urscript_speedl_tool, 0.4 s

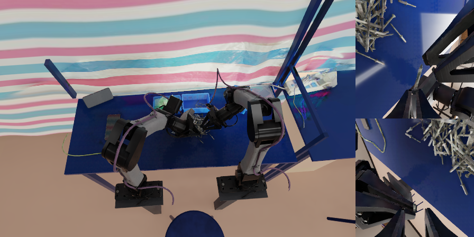R 102 868 428, -77 58 -27, 62 78 -6, 19. L 69 877 399, 78 62 -10, 62 -79 -5, 4. Camera 973, -2 88 48, 100 2 0

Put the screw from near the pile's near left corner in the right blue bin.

speedl(in_tool([0.001, 0.001, 0.020, 0.00, 0.00, 0.00]), a=5) # right
rq_move(198) # right
speedl(in_tool([0.002, 0.003, 0.000, -0.01, 0.01, 0.00]), a=5) # left
rq_move(255) # left
